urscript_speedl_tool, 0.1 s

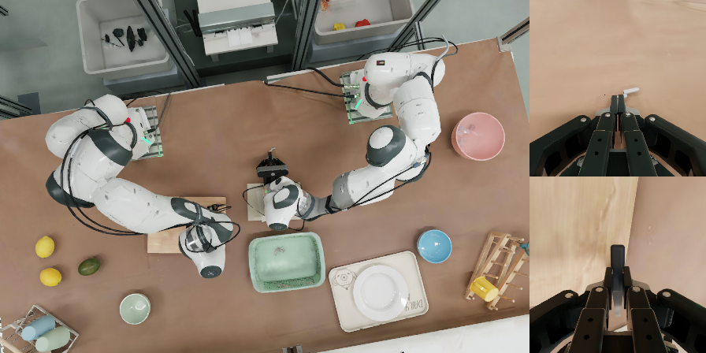R -210 1316 -31, -10 82 56, -13 -57 81, 12. L 19 1361 194, -7 55 83, 100 0 8, 4. Camera 1380, 0 100 8, 100 0 0

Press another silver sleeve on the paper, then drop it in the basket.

speedl(in_tool([0.000, 0.000, 0.000, 0.00, 0.00, 0.00]), a=5) # right
rq_move(255) # right
speedl(in_tool([-0.034, -0.040, -0.094, 0.47, -0.16, -0.53]), a=5) # left
rq_move(255) # left
